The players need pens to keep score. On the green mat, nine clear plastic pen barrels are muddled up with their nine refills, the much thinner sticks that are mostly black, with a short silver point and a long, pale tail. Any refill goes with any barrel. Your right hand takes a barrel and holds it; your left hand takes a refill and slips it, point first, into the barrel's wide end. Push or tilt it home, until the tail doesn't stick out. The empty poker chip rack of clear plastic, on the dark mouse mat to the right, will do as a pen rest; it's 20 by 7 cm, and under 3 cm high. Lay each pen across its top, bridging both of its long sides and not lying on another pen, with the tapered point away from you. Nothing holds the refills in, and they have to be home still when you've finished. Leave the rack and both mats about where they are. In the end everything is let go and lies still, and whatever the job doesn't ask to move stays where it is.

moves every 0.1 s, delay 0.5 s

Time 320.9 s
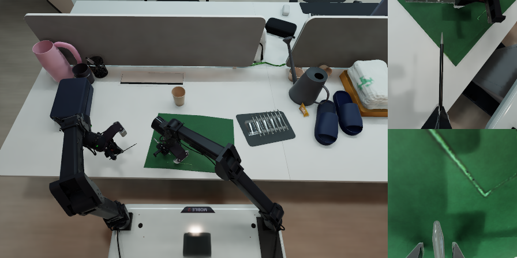C560 R465732355477597503431486429026 L425698339548587509560475424002

R508491500500501499493
R516477502500502499493
R517474502500503499493
R522474505502510499493
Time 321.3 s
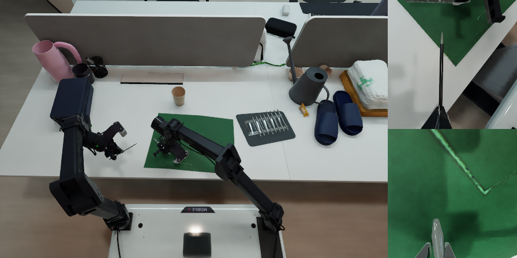C560 R465732355477597504431486429011 L425698339548587509560475424002

R527480505503516497493
R530481506503521496493
R530481508504522497493
R520488506498538501493
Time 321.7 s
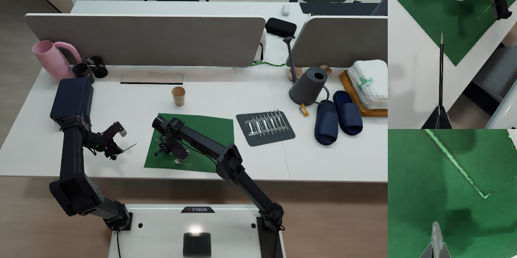C560 R467729355478598503431487429008 L425698339548587509560475424002

R509494504494553506493
R503498501490563509493
R501498501490565510493
R501497500490566511493
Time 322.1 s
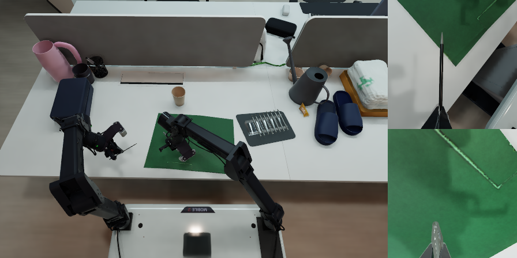C560 R477721356484598510418492443008 L425698339548587509560475424002

R501497500490566510493
R500497500489566511493
R500497500489566511493
R500499500489566510493
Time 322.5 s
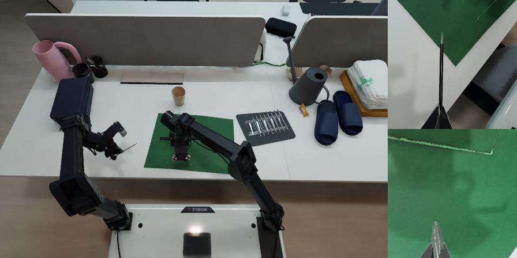C560 R481720357486598512401486502008 L425698339548587509560475424002

R499499500489566511493
R500500500489566510493
R500501500489566510493
R500500500489566510493 L514501499
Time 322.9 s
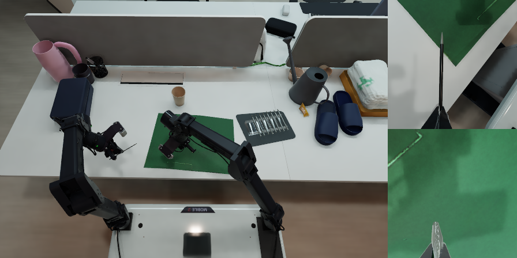C560 R481719357486598513435481574008 L425698339548587509560475424002

R500500500489566511493 L528503498
R512496503490551507493 L536504498
R525492505490535504493 L535504500
R533487506491525503493 L534504501
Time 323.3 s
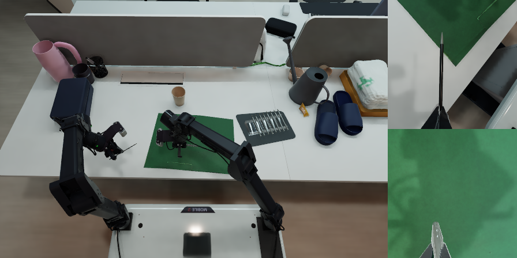C560 R481719357485598513510488599008 L425698339548587509560475424002

R534486506492522503493 L534505501
R531488504492521503493 L534505501
R531490503491521504493 L533505502
R532490503492521505493 L533505503501497501499
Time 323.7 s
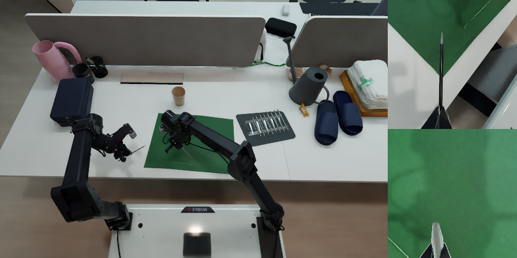C560 R483719357486598511572502570008 L436700337548587507558474423002

R532490504492520505493 L533505503501497501499
R530491504493520506493 L533505504501497501499
R529492503493520506493 L533505504501497501499
R526493503494520507493 L534505505501497501499
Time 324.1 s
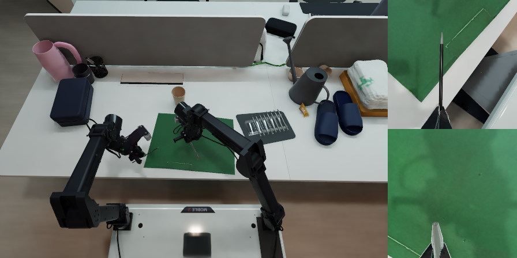C560 R494716360486599506587509549008 L448701336549587507558474423002

R522493504495520508493 L534506505501497501499
R518494504495521508493 L534506506501497501499
R515494504495521508493 L532505507502497501499
R511495503496521508493 L529503508502497501499
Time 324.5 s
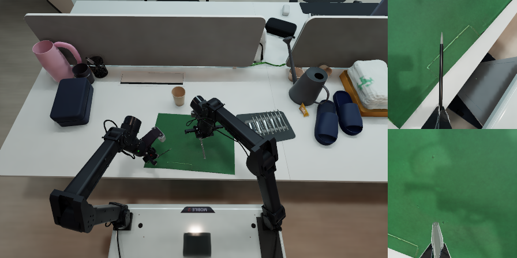C560 R508713362482598499596517521008 L463703335549587507558473423002

R509495503497520509493 L525501509503497501499
R504496502498513507493 L515500509503497501499
R502496503498513507493 L511500509502498501499
R502497502498516508493 L512500509
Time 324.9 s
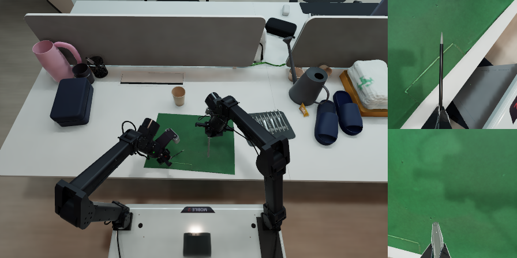C560 R517711363475597498597525494008 L477705334548587506559473424002

R504496502498520509493 L512501508
R505496503499521509493 L510500507503498500499
R504496504500521510493 L509499509503498500499
R504496504500521510493 L508499509503498500499
